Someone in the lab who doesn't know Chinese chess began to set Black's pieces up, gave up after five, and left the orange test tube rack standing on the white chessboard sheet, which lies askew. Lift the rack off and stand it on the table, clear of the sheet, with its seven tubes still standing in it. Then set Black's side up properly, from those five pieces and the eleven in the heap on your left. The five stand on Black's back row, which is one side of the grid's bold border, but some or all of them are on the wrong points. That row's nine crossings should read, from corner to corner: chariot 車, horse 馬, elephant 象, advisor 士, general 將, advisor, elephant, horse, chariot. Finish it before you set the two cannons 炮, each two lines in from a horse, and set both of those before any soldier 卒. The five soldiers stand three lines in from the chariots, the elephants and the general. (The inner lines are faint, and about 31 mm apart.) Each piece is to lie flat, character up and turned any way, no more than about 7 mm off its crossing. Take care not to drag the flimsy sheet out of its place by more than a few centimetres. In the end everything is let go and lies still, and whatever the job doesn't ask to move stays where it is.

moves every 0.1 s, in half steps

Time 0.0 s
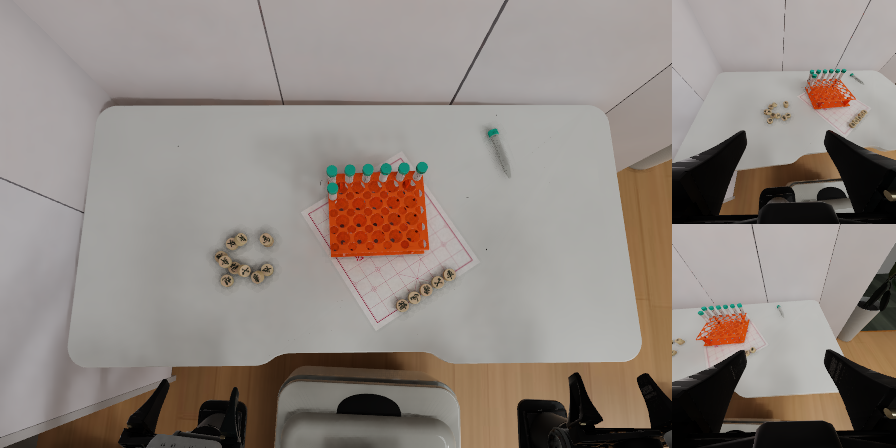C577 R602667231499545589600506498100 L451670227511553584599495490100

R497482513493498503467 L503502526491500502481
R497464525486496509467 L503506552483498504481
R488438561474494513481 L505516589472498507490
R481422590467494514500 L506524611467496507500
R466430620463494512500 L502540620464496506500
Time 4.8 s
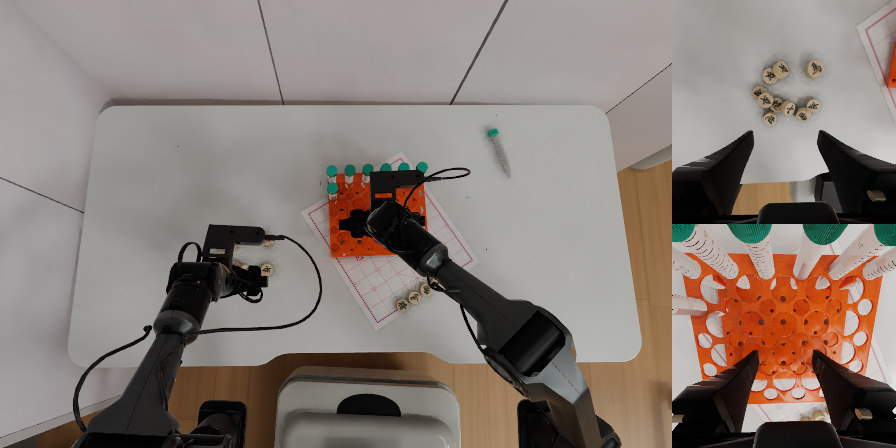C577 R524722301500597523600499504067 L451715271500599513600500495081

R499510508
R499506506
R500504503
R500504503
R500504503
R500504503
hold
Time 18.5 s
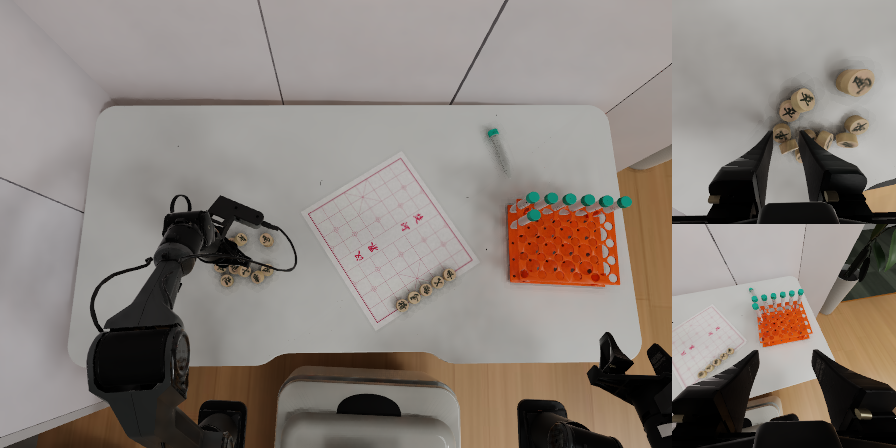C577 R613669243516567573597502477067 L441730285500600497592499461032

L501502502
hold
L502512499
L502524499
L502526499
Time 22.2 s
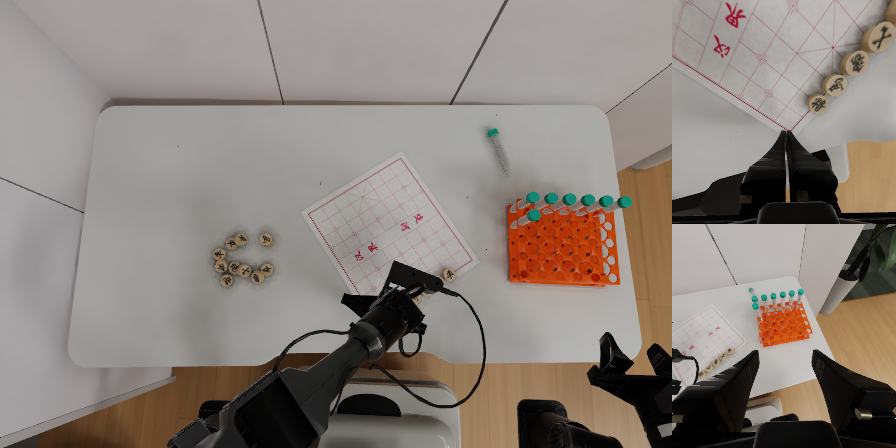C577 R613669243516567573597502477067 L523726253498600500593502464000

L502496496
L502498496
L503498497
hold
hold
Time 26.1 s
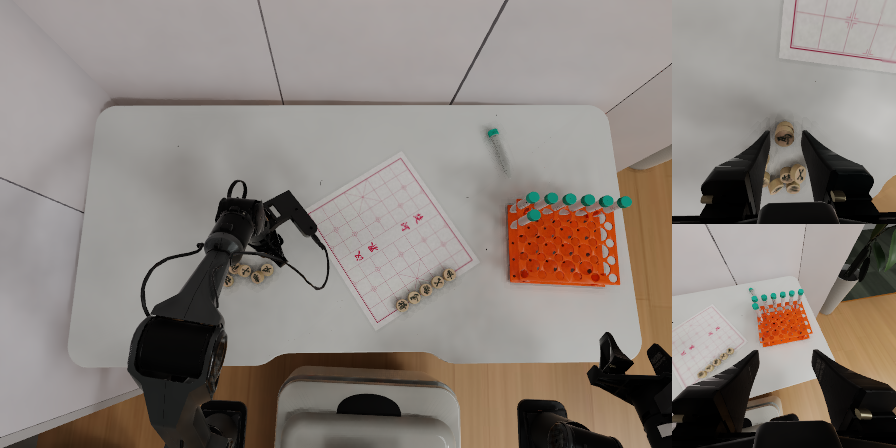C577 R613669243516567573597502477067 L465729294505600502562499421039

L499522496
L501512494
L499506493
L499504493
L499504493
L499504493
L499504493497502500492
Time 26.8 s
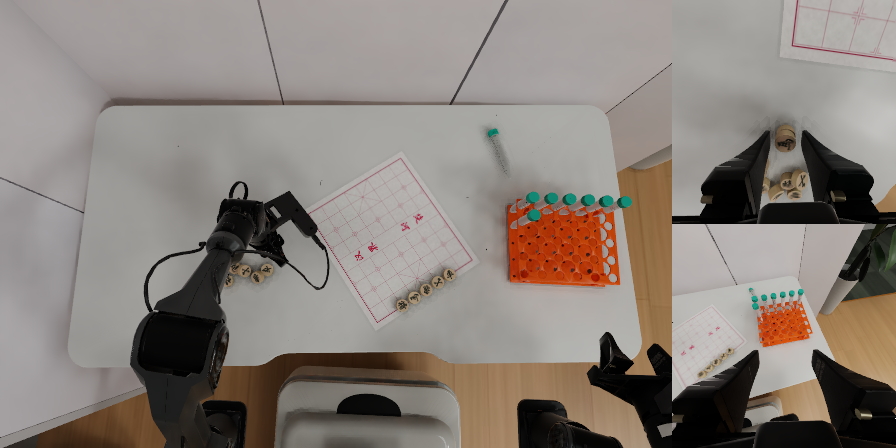C577 R613669243516567573597502477067 L465731294505600502562499421039

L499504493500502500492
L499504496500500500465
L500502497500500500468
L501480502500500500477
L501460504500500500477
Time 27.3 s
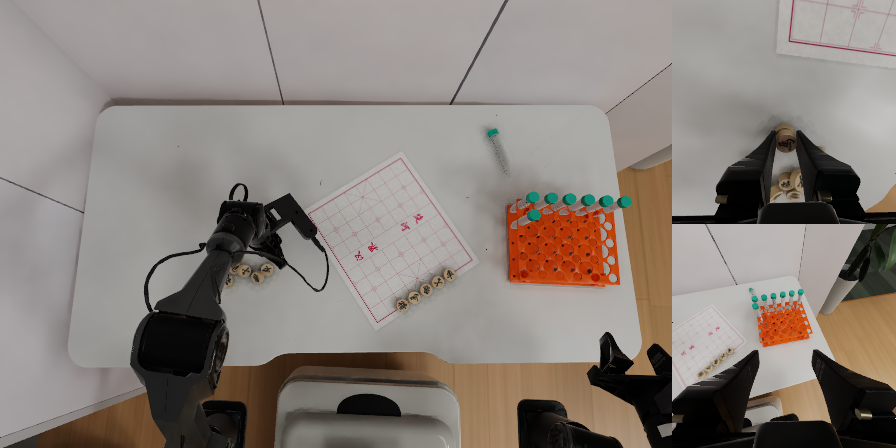C577 R613669243516567573597502477067 L465731293505600502561498421024

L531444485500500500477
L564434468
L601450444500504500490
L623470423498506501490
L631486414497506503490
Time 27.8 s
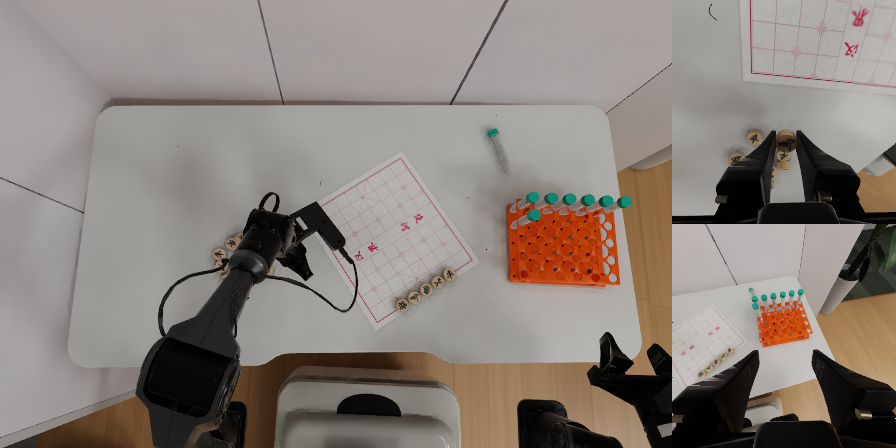C577 R613669243516567573597502477067 L481723285506600502560498420024

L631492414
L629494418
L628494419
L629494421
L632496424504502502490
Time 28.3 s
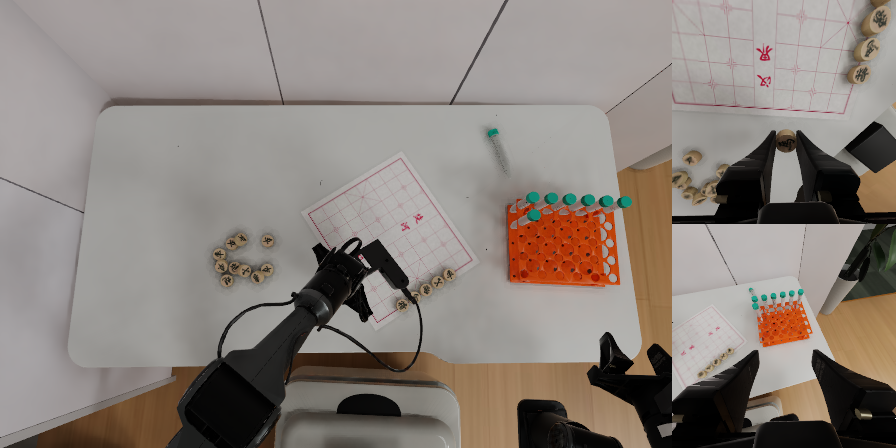C577 R613669243516567573597502477067 L508723267505600501559498419024

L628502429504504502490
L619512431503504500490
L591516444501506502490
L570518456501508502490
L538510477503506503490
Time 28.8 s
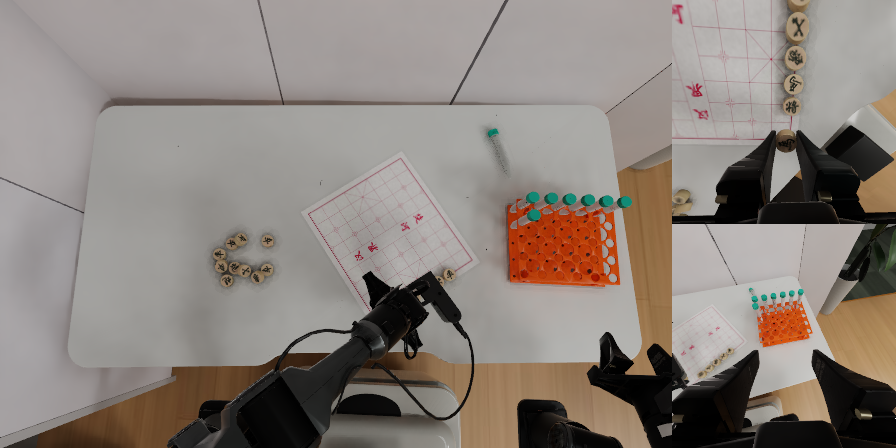C577 R613669243516567573597502477067 L529726255506600502556498417024

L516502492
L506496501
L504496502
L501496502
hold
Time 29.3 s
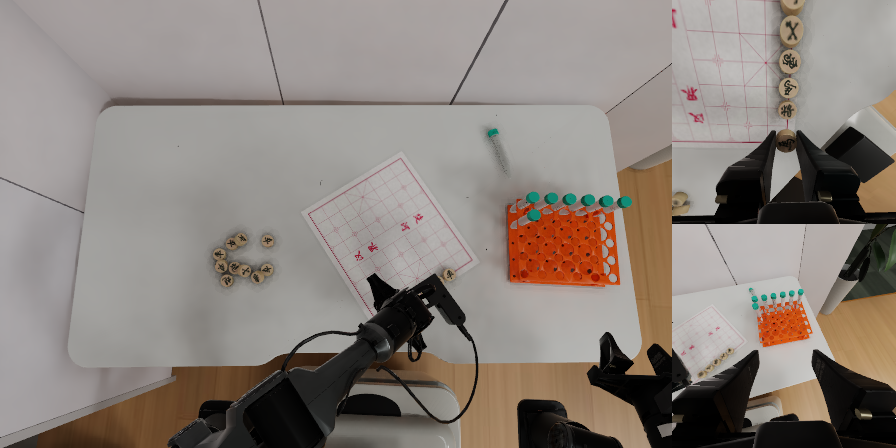C577 R613669243516567573597502477067 L531726254505600502556499417024

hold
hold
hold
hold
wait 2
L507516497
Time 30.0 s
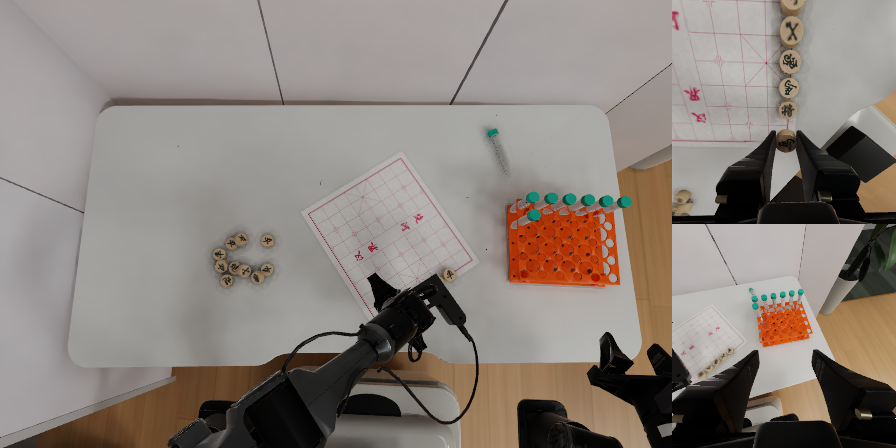C577 R613669243516567573597502477067 L531726255504600503555500417024

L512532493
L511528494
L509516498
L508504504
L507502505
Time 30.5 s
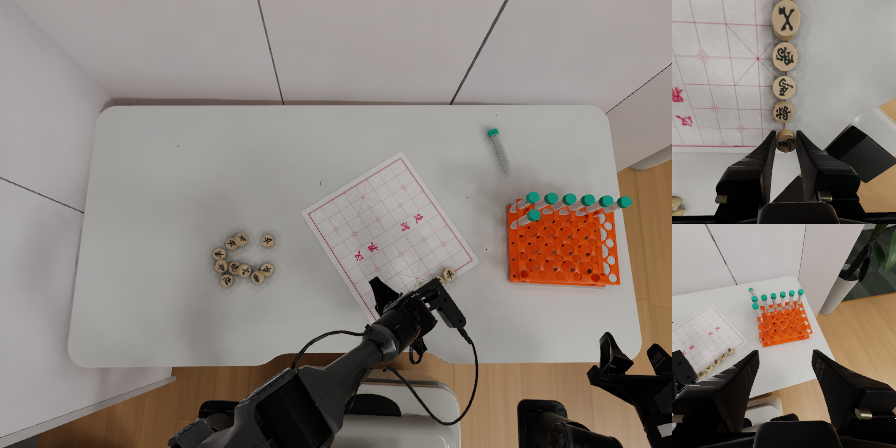C577 R613669243516567573597502477067 L531730253503600502555500417024

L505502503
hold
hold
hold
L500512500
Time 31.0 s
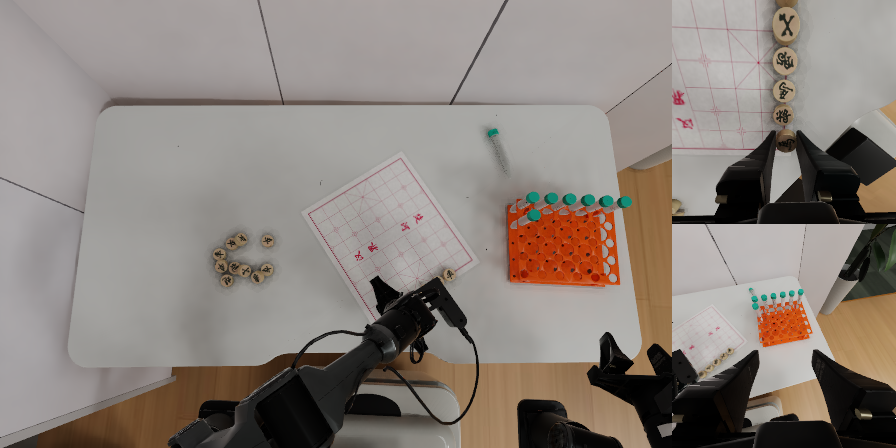C577 R613669243516567573597502477067 L532730254504600503555500417024

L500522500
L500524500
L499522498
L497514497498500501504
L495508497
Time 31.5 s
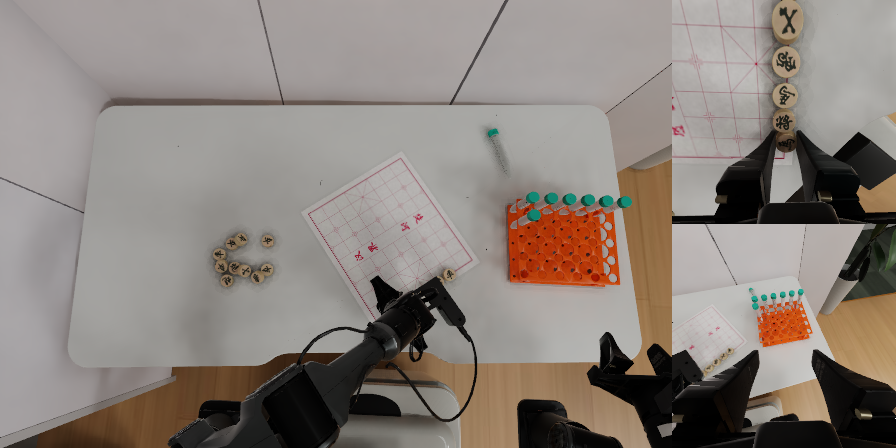C577 R613669243516567573597502477067 L532734254504600503555500417025

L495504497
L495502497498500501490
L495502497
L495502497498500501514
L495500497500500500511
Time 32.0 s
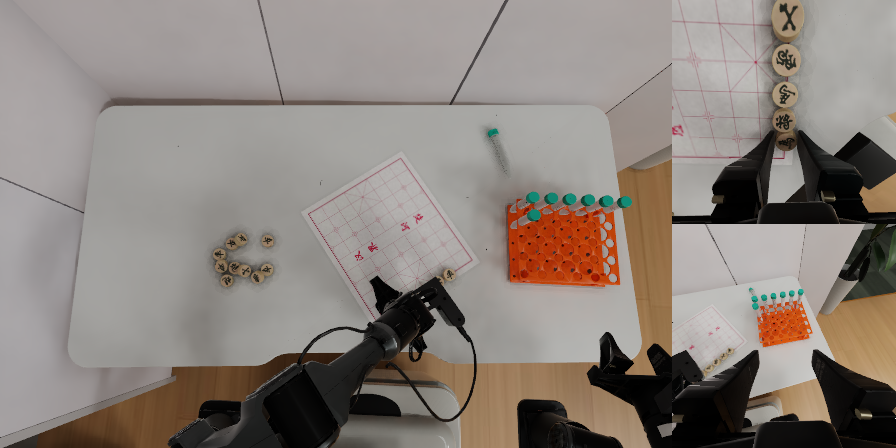C577 R613669243516567573597502477067 L532734254504600503555500417031

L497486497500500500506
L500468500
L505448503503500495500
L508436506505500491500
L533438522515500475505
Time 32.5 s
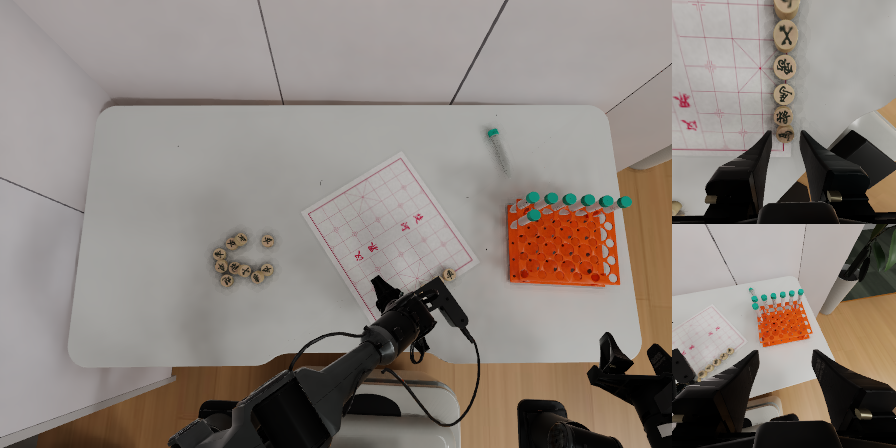C577 R613669243516567573597502477067 L533728254508600505555500417036

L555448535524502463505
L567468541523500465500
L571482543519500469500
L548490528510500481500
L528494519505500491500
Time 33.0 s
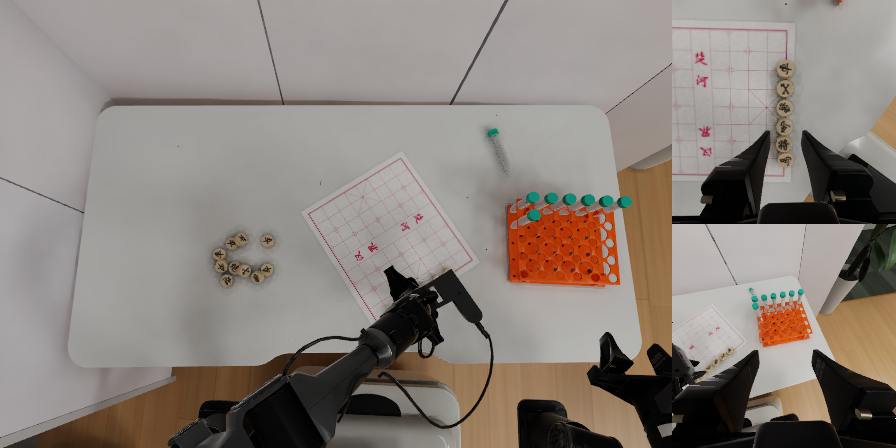C577 R613669243516567573597502477067 L543724261525595517555501416039

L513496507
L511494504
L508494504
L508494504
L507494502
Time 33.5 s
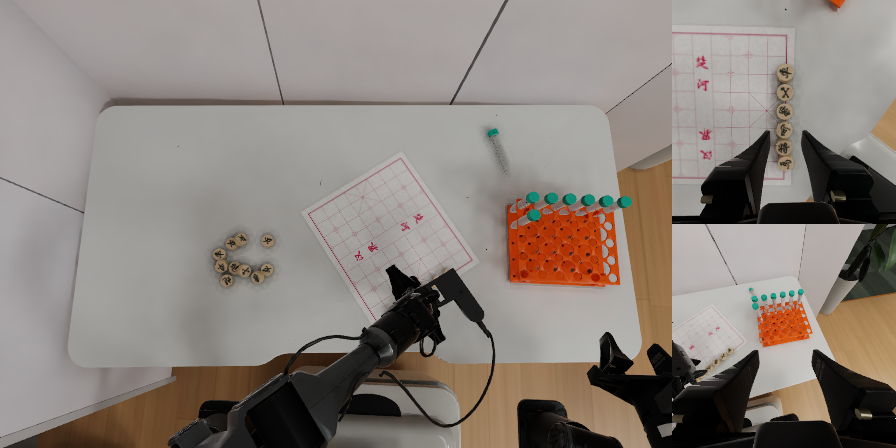C577 R613669243516567573597502477067 L544723262525595517555501416039

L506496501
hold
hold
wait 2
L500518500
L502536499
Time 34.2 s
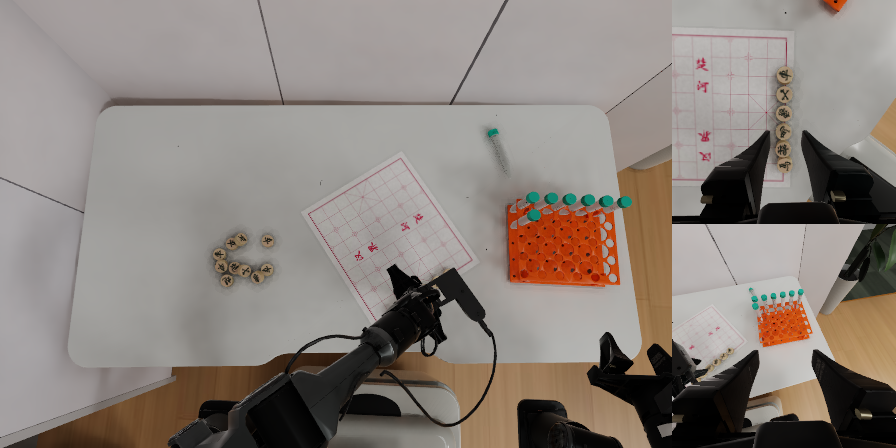C577 R613669243516567572597502477067 L545724262526595518555500417039

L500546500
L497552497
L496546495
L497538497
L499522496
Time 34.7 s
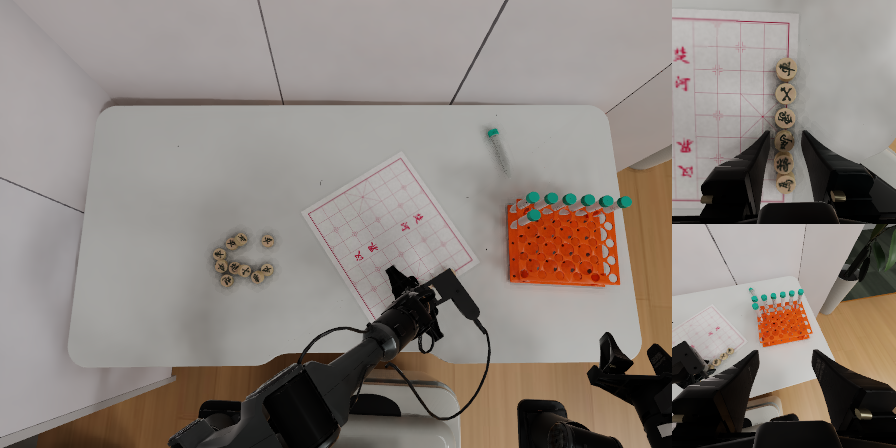C577 R613669243516567572597502477067 L545732262526595518556500417039

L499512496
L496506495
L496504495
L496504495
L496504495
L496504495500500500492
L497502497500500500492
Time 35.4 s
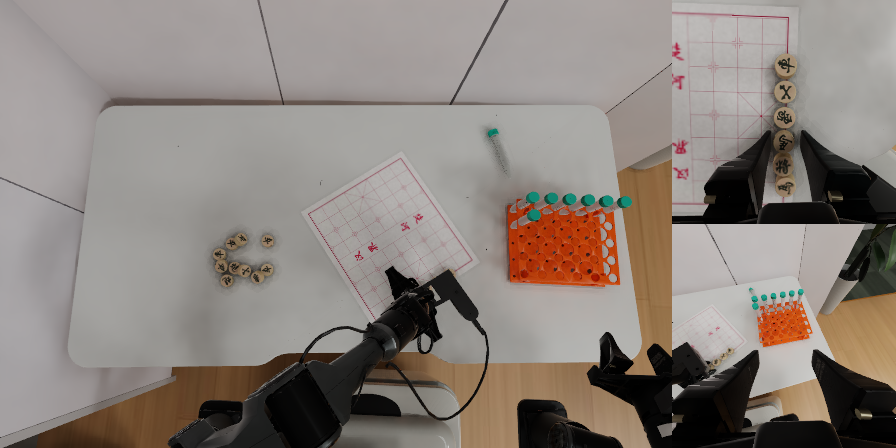C577 R613669243516567572597502477067 L545733262526595518555500417034

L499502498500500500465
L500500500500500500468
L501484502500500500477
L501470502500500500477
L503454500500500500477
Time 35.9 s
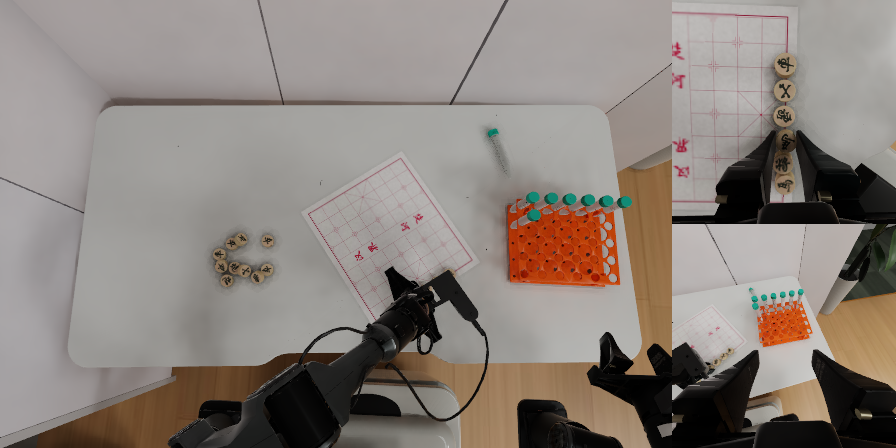C577 R613669243516567572597502477067 L545732262526595517555500417024

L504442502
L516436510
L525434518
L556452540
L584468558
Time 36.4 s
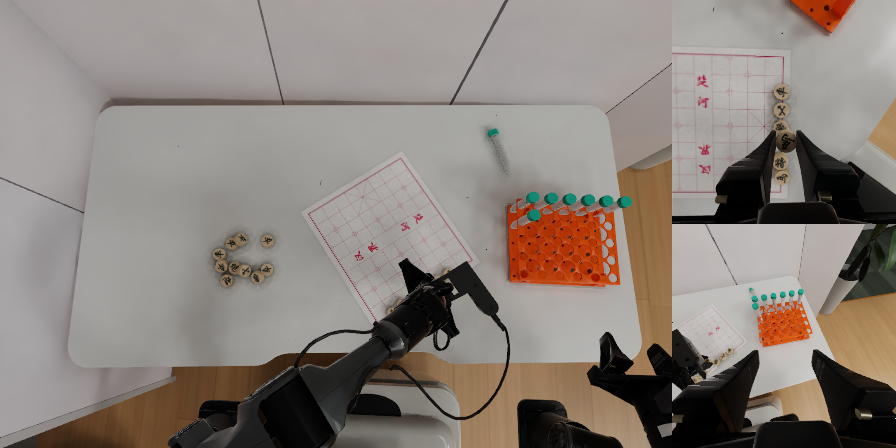C577 R613669243516567572597502477067 L550722264528594517555499416024

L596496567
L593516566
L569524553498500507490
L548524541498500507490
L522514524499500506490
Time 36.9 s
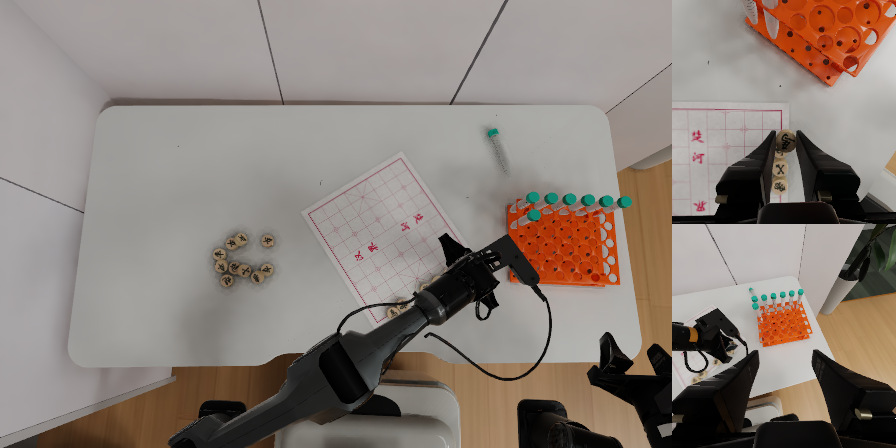C577 R613669243516567572597502477067 L571725277528594516554498416024

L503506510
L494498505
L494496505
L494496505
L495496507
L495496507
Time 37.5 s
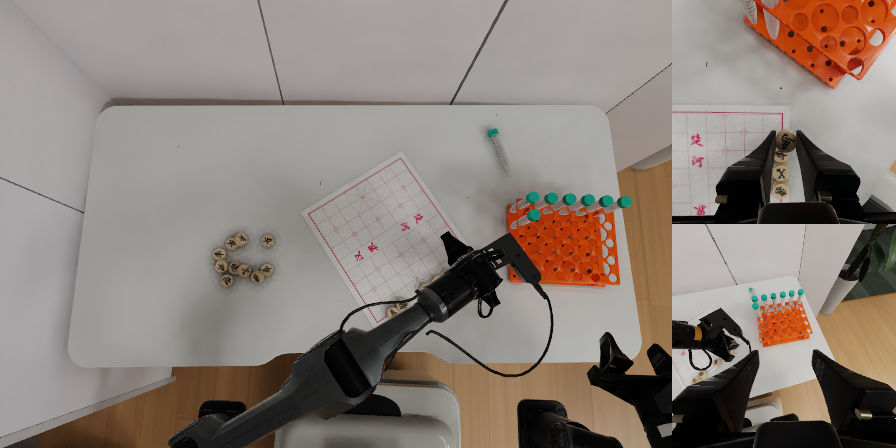C577 R613669243516567572597502477067 L571725278527595516554499416024

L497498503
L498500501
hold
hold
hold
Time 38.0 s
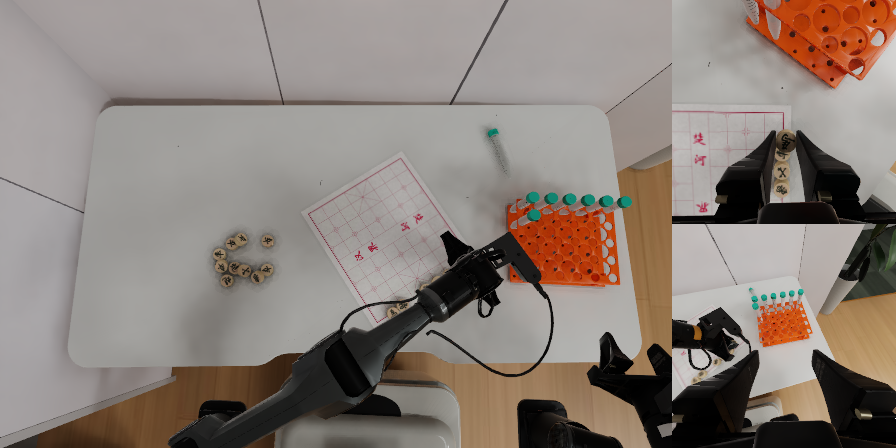C577 R613669243516567572597502477067 L571725278527595517554500416024

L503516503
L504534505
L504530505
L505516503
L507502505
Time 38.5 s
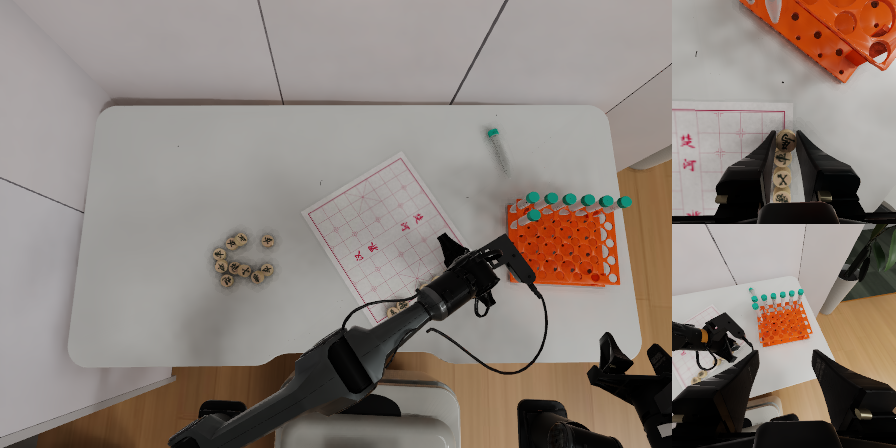C577 R613669243516567572597502477067 L570730278524596515554500416024

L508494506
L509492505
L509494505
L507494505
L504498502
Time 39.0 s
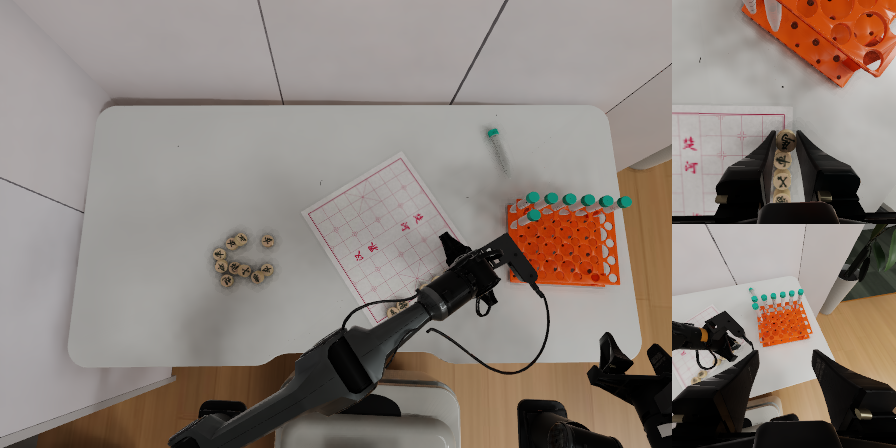C577 R613669243516567572597502477067 L571729278526595517554500416024

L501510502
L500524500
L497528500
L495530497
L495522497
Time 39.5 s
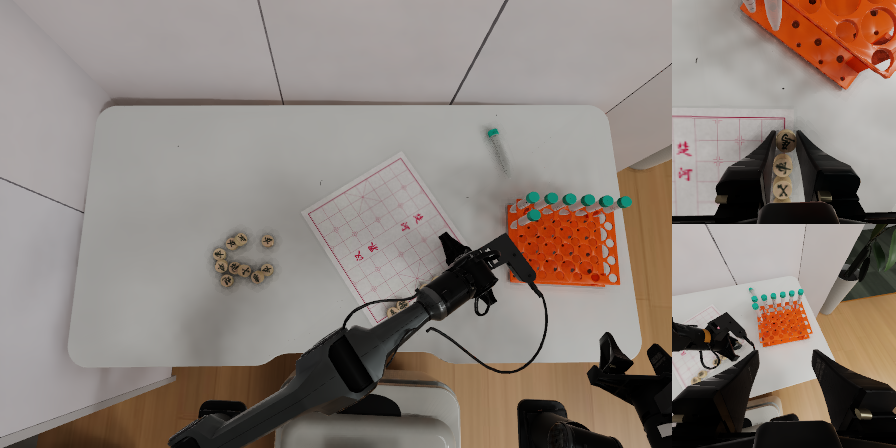C577 R613669243516567572597502477067 L572731279527595517554500416024

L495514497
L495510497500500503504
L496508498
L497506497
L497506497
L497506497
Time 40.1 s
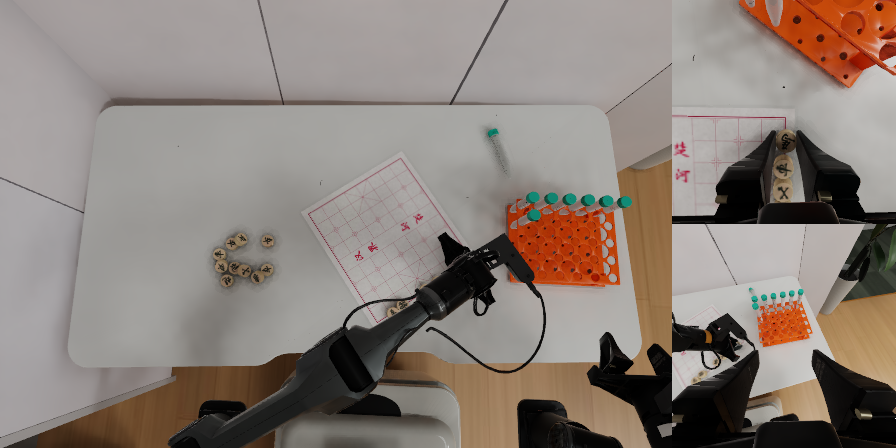C577 R613669243516567572597502477067 L572733279527595518554500416024

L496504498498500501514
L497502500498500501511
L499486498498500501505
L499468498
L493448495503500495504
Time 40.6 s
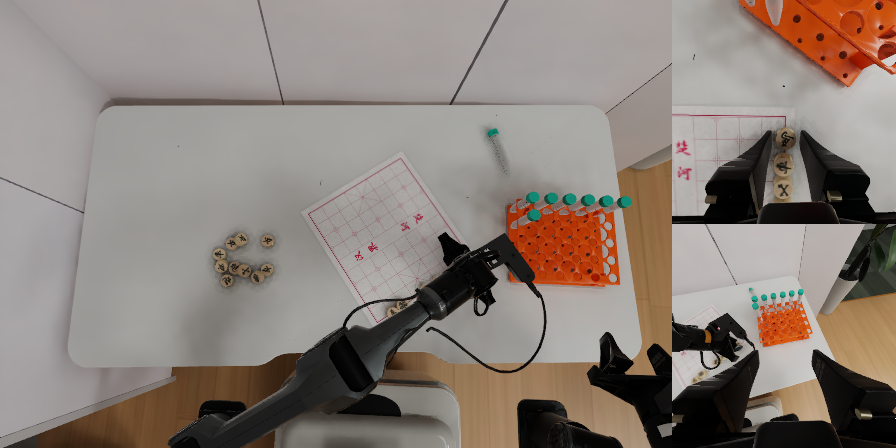C577 R613669243516567572597502477067 L571732278526595517554500416036

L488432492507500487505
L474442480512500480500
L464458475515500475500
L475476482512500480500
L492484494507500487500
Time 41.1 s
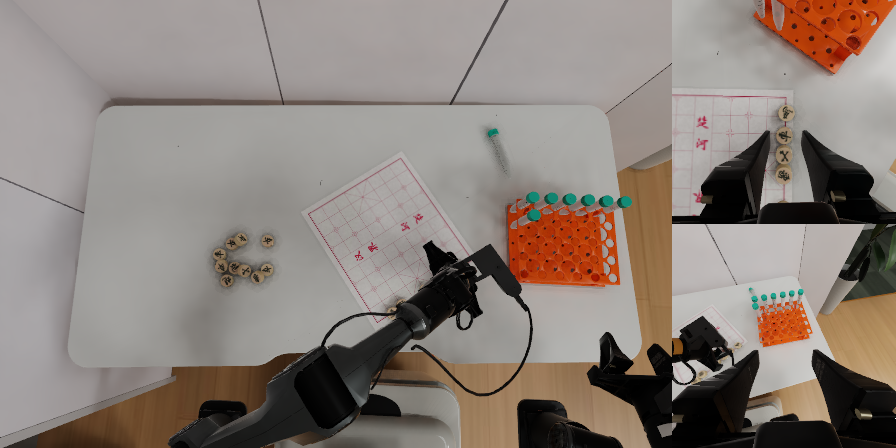C577 R613669243516567572597502477067 L564725274534591523555501416039

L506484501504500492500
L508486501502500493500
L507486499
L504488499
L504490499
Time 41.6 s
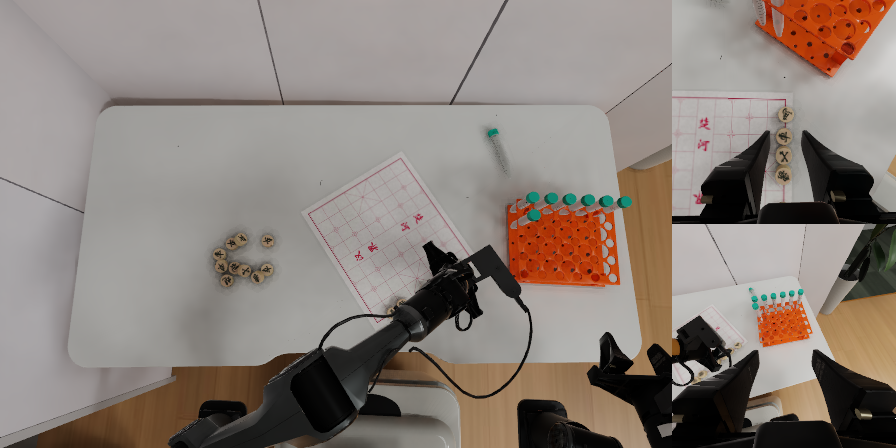C577 R613669243516567572597502477067 L564723274536590524555500416039

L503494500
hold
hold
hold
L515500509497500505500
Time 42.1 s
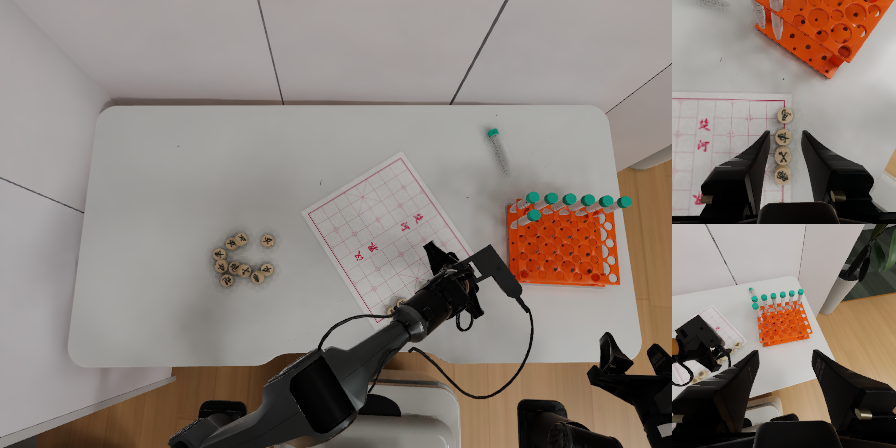C577 R613669243516567572597502477067 L565723275537590524555500416039

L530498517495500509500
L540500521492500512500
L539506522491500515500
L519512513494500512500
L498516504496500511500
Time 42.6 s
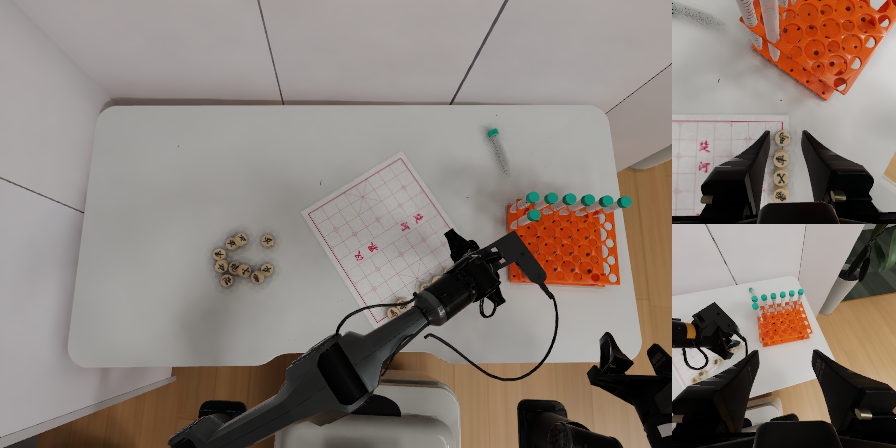C577 R613669243516567572597502477067 L574721279535591521554499416039

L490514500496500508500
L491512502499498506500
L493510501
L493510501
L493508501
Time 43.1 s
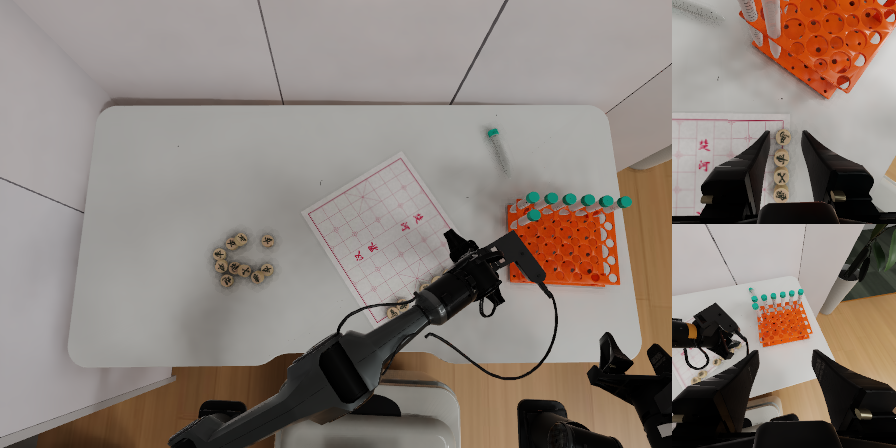C577 R613669243516567572597502477067 L573722279533592521554500416039

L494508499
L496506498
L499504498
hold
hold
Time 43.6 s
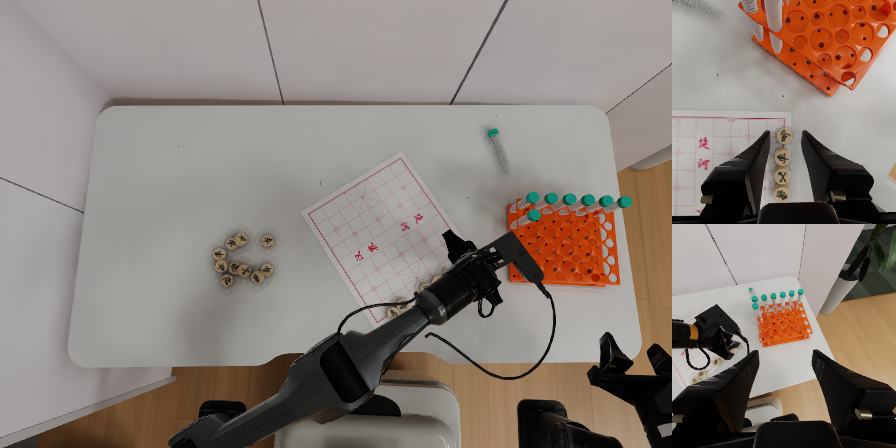C577 R613669243516567572597502477067 L573723279532593521555500416039

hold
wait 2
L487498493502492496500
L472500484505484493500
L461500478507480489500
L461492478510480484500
